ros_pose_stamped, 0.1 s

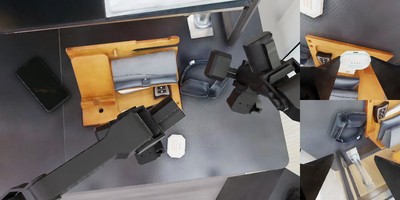R 355 -266 148, 53 20 -82, 28 88 39, 85. L 278 -15 76, 37 4 -93, -19 98 -4, 57. Camera 100 -26 961, 25 -4 -97, -17 -99 0
right_pose: {position: {x: 0.3546, y: -0.2655, z: 0.1485}, orientation: {x: 0.191, y: 0.935, z: 0.159, w: 0.252}}
right_gripper: {position: 0.0846}
left_pose: {position: {x: 0.2783, y: -0.0147, z: 0.0763}, orientation: {x: -0.097, y: 0.977, z: 0.000, w: 0.189}}
left_gripper: {position: 0.0572}

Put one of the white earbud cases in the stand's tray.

right_pose: {position: {x: 0.3547, y: -0.2655, z: 0.1485}, orientation: {x: 0.191, y: 0.935, z: 0.159, w: 0.251}}
right_gripper: {position: 0.0860}
left_pose: {position: {x: 0.3003, y: -0.0238, z: 0.0615}, orientation: {x: -0.028, y: 0.976, z: 0.001, w: 0.217}}
left_gripper: {position: 0.0522}
